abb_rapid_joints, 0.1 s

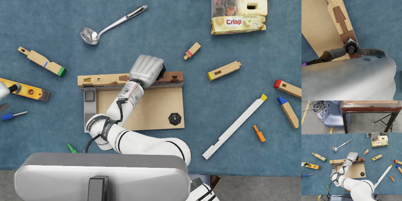R joints 118 -113 13 -45 64 77 -72, 463 -27 124, -1 -1 -100, 95 -31 0, 23, tips 4 98 117, -9 120 146, -17 78 93, -35 75 87, -51 83 81. L joints -33 -49 4 -70 119 68 -26, 373 368 213, -1 -28 -96, 75 -64 18, 40, tips -1 87 125, 19 123 151, 18 80 75, 34 84 73, 51 87 68. Camera 226 -42 1136, 15 0 -99, 0 -100 0
T_ROB_R: MoveAbsJ [117.9,-112.5,12.6,-45.1,63.7,77.3,-72.4], vmax, fine, tool0;
T_ROB_R: g_MoveTo 23.2;
T_ROB_R: Set_thumb [3.8,98.4,116.6];
T_ROB_R: Set_index [-9.5,120.5,146.0];
T_ROB_R: Set_middle [-17.3,78.4,93.0];
T_ROB_R: Set_ring [-34.6,74.8,87.4];
T_ROB_R: Set_little [-51.3,83.2,81.4];
T_ROB_L: MoveAbsJ [-32.7,-49.0,3.7,-70.4,119.1,68.2,-26.1], vmax, fine, tool0;
T_ROB_L: g_MoveTo 40.2;
T_ROB_L: Set_thumb [-0.6,86.9,124.6];
T_ROB_L: Set_index [19.1,122.6,151.2];
T_ROB_L: Set_middle [18.2,80.5,75.1];
T_ROB_L: Set_ring [33.8,83.6,73.5];
T_ROB_L: Set_little [50.9,86.5,68.3];

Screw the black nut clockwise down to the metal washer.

T_ROB_R: MoveAbsJ [117.9,-112.9,12.5,-44.7,63.3,76.7,-72.0], vmax, fine, tool0;
T_ROB_R: g_MoveTo 0.0;
T_ROB_R: Set_thumb [3.7,98.1,117.3];
T_ROB_R: Set_index [-9.5,121.0,146.2];
T_ROB_R: Set_middle [-17.4,78.4,93.1];
T_ROB_R: Set_ring [-34.5,74.8,87.3];
T_ROB_R: Set_little [-51.3,83.2,81.3];
T_ROB_L: g_MoveTo 42.5;
T_ROB_L: Set_thumb [-0.6,87.0,124.4];
T_ROB_L: Set_index [19.1,122.0,151.1];
T_ROB_L: Set_middle [18.3,80.4,75.2];
T_ROB_L: Set_ring [33.8,83.6,73.4];
T_ROB_L: Set_little [50.8,86.6,68.2];
